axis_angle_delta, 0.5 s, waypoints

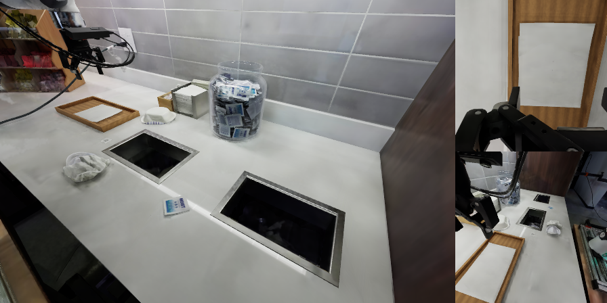R 567 341 172, 0 0 -100, -99 -14 0, 87. Camera 231 -573 398, 66 43 -61, 56 -83 2

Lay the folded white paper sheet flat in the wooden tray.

done
